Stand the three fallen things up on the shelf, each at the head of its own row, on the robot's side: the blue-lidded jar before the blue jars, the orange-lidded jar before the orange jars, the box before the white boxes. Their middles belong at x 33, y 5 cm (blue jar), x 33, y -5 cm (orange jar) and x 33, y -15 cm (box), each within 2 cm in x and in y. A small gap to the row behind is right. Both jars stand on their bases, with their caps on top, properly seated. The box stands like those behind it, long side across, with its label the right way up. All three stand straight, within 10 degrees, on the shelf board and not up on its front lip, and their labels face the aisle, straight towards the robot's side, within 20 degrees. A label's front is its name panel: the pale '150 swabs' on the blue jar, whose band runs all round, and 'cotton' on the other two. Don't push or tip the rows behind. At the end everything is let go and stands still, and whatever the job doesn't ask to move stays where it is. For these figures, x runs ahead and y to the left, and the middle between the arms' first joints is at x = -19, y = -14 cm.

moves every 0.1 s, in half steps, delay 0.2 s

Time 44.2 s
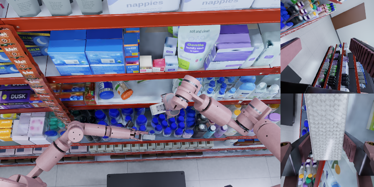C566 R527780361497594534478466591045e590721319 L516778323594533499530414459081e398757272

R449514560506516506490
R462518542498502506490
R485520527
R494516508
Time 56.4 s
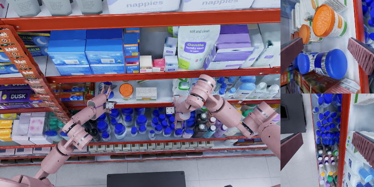C566 R539777349492597522497477597081e599728319 L472778375539561569489577437076e406757273

L496496496534524590500
L494494494528522593500
L492488492522520595500
L488488489516518597500
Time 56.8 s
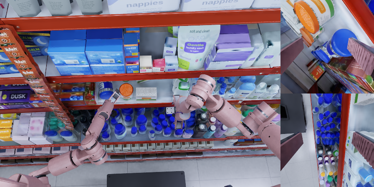C566 R539777349492597522497477597081e599728319 L468778373512557581429562467076e406756277

L486486489508516590500e563488515
L484488491502512584500e564492501
L488504495499506556500
L492510506501502532500
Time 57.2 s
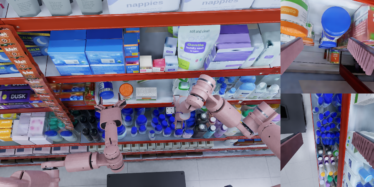C566 R539777349492597522497477597081e599728319 L465776371485548586402501482076e416753285

L494508506499500514500
Le507504486
Le505506484
L500504498
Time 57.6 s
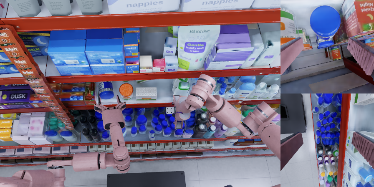C566 R539777349492597522497477597081e599728319 L463777372476544587403480483076e421752285

hold
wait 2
L496508504
L494518510
L491528516
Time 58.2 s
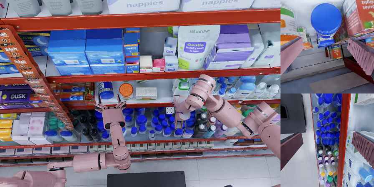C566 R539777349492597522497477597081e599728319 L463776372476544587403480484076e422752284

L489534520e499512470
L487534519502500500500e502514462
L485538513
L489528514
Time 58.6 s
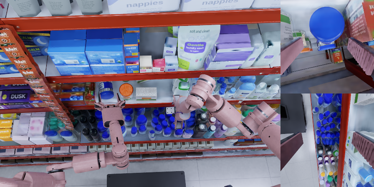C566 R539777349492597522497477597081e599728319 L462783376477543587403481484076e421754281

L491520514
L496516510e509506478
L496512508e511506474
L496510500498500500487
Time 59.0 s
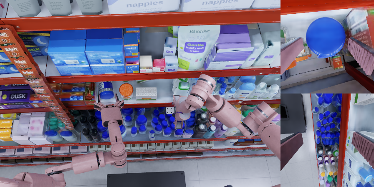C566 R539777349492597522497477597081e599728319 L460788379477543587403481484076e421754279

L498502500500500500487
L500500500500500500491
L500500500500500500494
L500500500500500500494
